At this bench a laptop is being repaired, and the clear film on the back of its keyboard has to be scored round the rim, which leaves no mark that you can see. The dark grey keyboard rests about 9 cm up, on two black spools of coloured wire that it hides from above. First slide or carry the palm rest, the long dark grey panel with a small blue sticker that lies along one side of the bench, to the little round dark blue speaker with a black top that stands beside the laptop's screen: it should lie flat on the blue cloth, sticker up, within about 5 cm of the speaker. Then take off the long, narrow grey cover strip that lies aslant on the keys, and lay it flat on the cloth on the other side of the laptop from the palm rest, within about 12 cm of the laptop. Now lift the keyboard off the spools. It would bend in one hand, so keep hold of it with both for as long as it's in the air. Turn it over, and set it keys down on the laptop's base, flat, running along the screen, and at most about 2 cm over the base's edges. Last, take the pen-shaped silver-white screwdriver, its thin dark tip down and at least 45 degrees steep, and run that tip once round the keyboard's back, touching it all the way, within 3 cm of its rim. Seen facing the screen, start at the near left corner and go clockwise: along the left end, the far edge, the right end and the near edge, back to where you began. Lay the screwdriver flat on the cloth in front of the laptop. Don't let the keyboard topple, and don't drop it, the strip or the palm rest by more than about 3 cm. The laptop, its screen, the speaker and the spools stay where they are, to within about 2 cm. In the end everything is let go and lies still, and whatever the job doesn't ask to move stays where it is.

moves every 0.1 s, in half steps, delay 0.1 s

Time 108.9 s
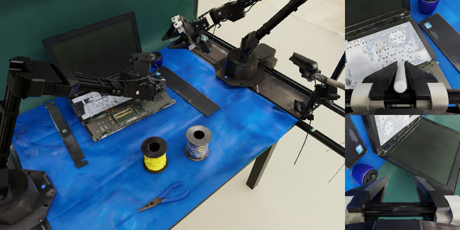C547 R490646481413548487458414471045 L469667443483558579598502519006

L477466499504498495494
L478468498505498494494
L476468498505498494494
L475470495504498495494
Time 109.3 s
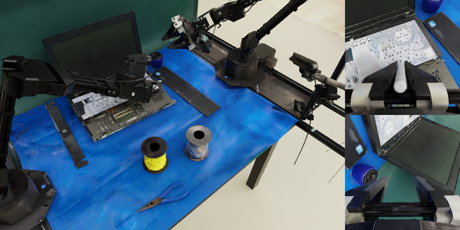C547 R490646481413548487458414471045 L466667442483558579598502519006

L473472495504498495494
L473472495504498495494
L474472494504498495494
L475474495504498495494
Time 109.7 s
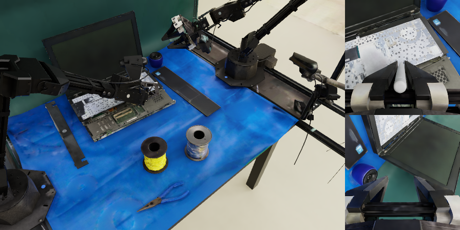C547 R490646481413548487458414471045 L463667440483558579598502519006

L475472495504498495494
L473474495504498495494
L475474495504498495494
L477474496504498495494
